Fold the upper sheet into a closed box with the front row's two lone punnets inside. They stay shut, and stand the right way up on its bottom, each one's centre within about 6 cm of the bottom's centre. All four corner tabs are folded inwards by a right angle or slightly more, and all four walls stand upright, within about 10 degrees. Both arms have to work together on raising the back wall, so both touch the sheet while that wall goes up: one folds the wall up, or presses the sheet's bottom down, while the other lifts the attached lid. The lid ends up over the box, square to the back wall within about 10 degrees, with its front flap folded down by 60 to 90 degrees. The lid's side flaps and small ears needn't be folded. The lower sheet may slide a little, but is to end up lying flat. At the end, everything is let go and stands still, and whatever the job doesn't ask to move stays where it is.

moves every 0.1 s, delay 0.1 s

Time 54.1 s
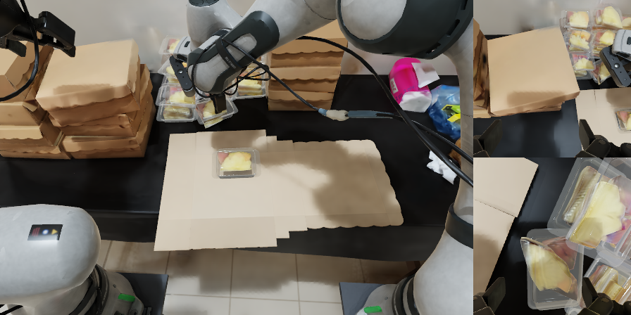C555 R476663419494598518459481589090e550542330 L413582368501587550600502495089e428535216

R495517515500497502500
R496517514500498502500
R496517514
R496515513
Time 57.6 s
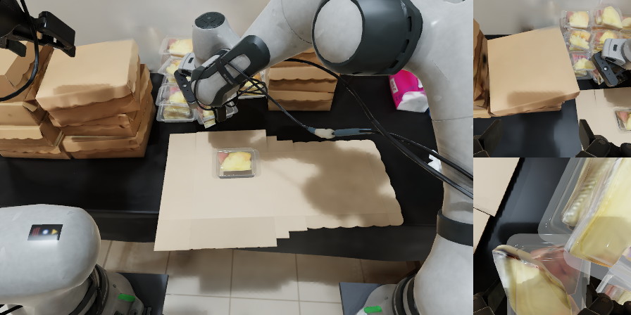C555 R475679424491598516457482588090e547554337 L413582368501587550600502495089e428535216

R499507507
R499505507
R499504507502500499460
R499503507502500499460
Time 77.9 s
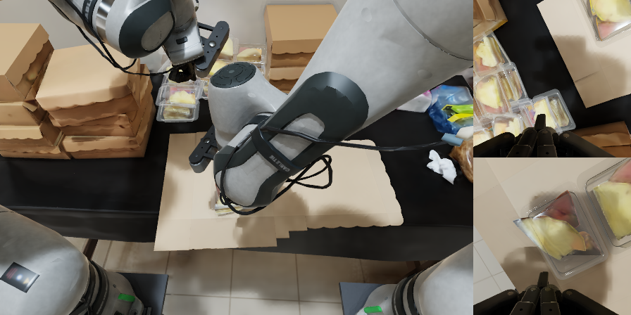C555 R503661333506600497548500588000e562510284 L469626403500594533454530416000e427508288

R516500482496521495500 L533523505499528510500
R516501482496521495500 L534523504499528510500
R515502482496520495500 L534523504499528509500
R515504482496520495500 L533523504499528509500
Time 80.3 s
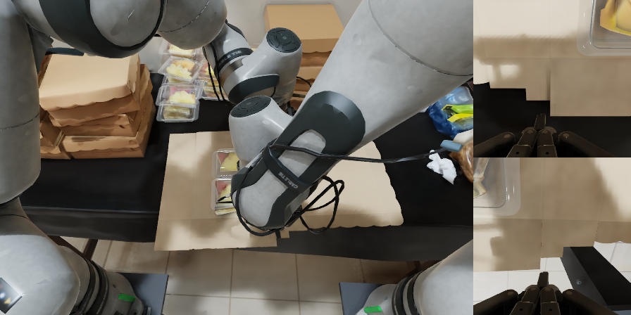C555 R520672315519596478598482508000e560511288 L521674402499597524400500498000e458533326

R515519485497506497500 L502518506
R510522490498504498500 L501512505
R505522495 L501507504
R501522498 L501504503
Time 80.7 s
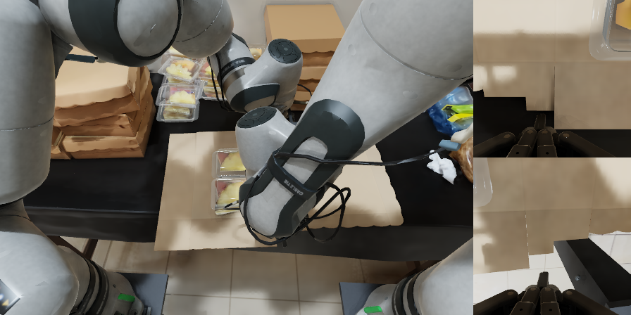C555 R524676312521595476598479503000e559512291 L522679403499597524400500498000e461537328

R499521498 L501503502
R498519498 L501503502
R497517499 L501503502
R496514499 L500503502
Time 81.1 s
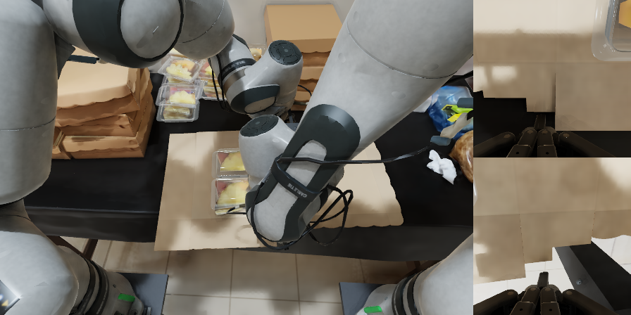C555 R525681312521595476598479502000e557514296 L522680403499597524400500498000e461537328

R496514500 L500504502
R495514501 L500504501
R495513501 L500504500
R495511500 L500503500
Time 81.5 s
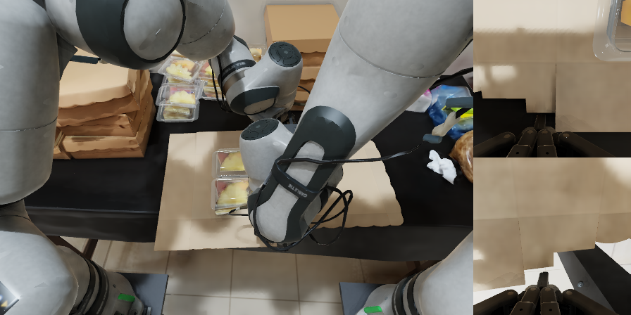C555 R525683312521595476598479502000e556516299 L522681403499597525400500498000e462538328

R496508499
R496507499
R496505499
R496505500
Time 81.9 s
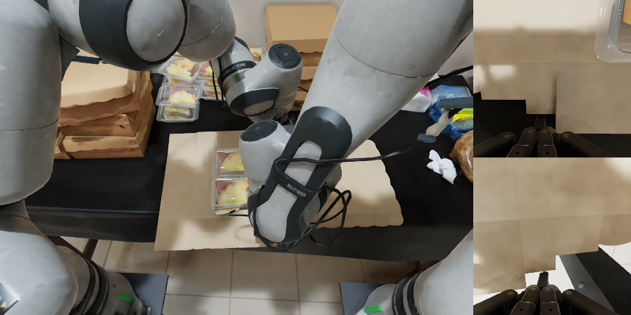C555 R525684312520595476598479502000e555517301 L522681403499597526400500498000e462538328

R497505500
R498504500
R499502499
hold
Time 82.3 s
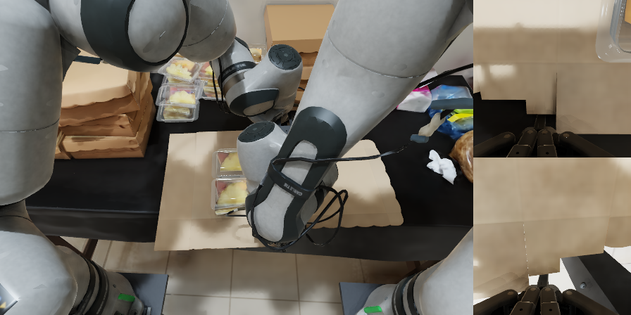C555 R524686312521595475598479502000e554518302 L522681403499597526400500498000e462538328

hold
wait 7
R505498502 L504499498
R509497504501499500500 L508498498
R509498505 L507498496
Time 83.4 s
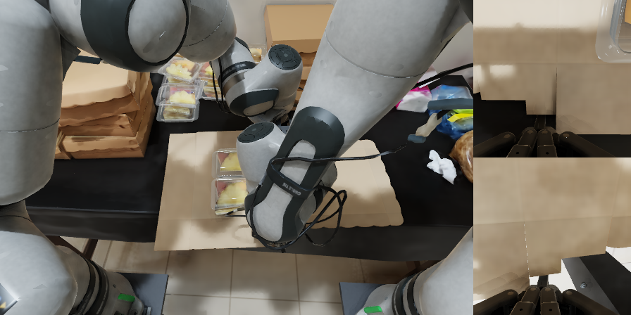C555 R524686312521594475598479502000e554518303 L522681403500597526400500498000e462538328

R509500507 L506498496
R508500507 L504498495499500500500
R506500507 L502498493498500500500
R505500507 L502498491496500500500
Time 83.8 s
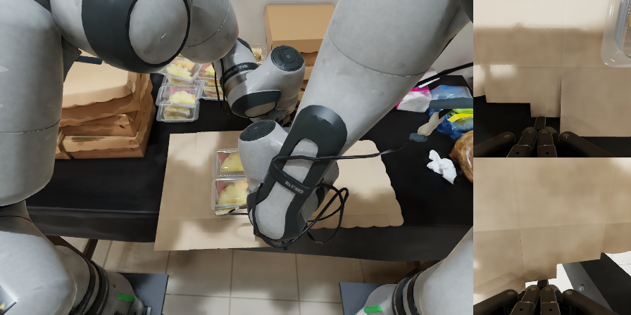C555 R525686313521595475598479502000e554518303 L523681402500597526400500498000e463538328

R505500508 L502498489495500500500
R505500508 L502498488495500500500
R504500509 L502498488495500501500
R504499508 L502497487495500501500
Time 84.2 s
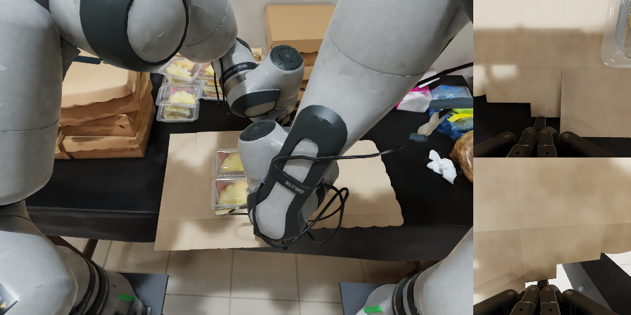C555 R525686313521595475598479502000e554518303 L523681402500597526400501497000e462538328

R504498508 L502497487494500501500
R504495507 L502495486494500501500
R504493507 L502494486494501501500
R504489507 L502492485494502502500
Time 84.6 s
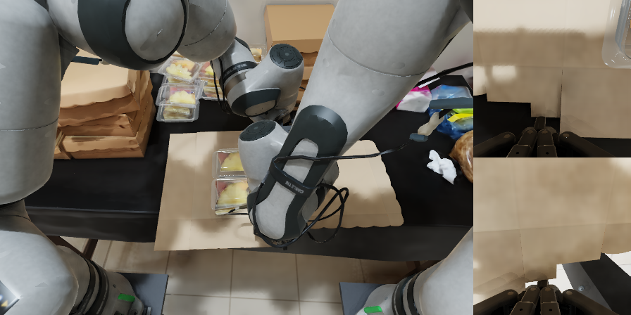C555 R525686313521595475598479502000e554518303 L523681402500597525400501496000e462538329

R504485507 L502490484494502502500
R504480508 L502489484495502502500
R504475509 L502490484495502501500
R504469511502499502500 L501488484494502501500
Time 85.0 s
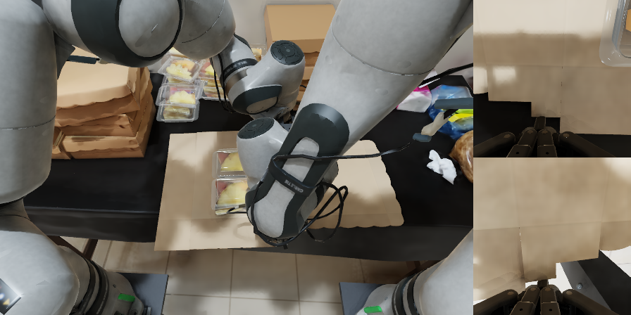C555 R525684314522594475597477502000e555516300 L524680402500597524400501496000e461537329

R504465512503499502500 L501486483494501501500
R504468514505498502500 L500483481493501501500
R505471515505498502500 L500481479492502501500
R506477514506497502500 L499481477491502501500
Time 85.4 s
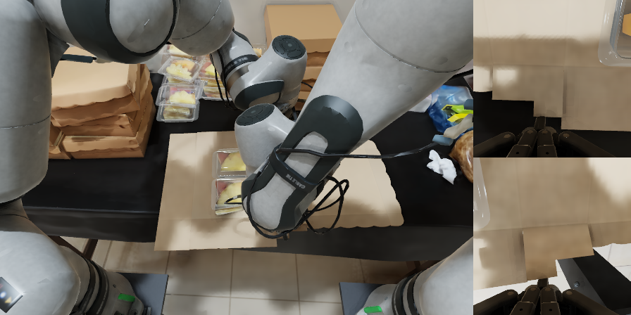C555 R524675318522596480598478501000e559512291 L524677401500598521400501496000e459536328

R507482512506497501500 L498481476490502501500
R508487512506497501500 L497482476490502501500
R509490513507497500500 L497483475490502501500
R509491504503498500500 L496485484494502501500
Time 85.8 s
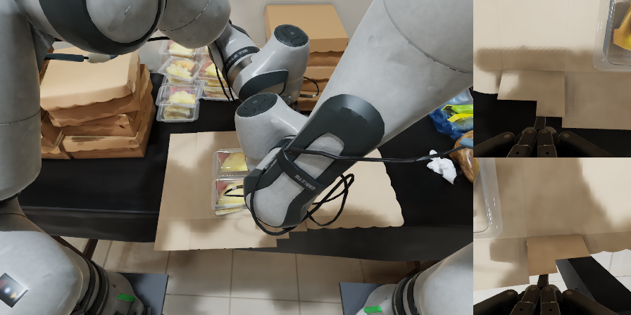C555 R524670322521597487598479502000e562510285 L525673397500599515400501495000e457533327

R508492495499500500500 L495486493498502501500
R507495486 L495488504500502501500
R507497479496500500500 L494490511501502501500
R506501476496499500500 L494495516
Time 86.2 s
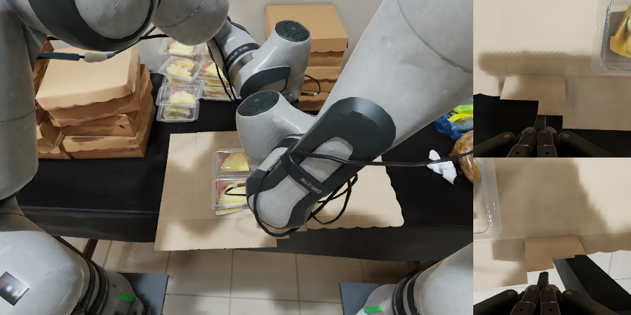C555 R525669321521597488598479501000e563510283 L525671397500599515400501495000e456532327

R506504475497499500500 L495499520
R505509482 L497504516499503501500
R504513490500498501500 L500510511497503501500
R503517496 L501516506497503501500
